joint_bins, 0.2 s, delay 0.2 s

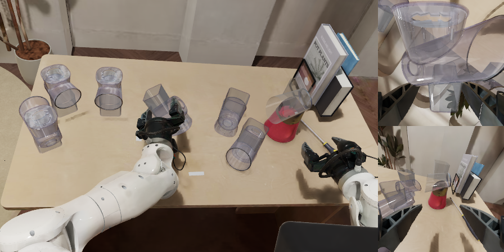R joints -97 -69 98 -114 6 37 15, 521 -264 168, 92 12 -37, 20 -96 18, 85. L joints 51 -53 -20 -80 89 38 -25, 627 181 138, 100 3 -6, -6 79 -61, 70. Camera -27 188 851, 63 -10 -77, 2 -99 14

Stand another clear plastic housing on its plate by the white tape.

128 128 128 128 128 128 128 255 118 117 138 147 145 123 131 88
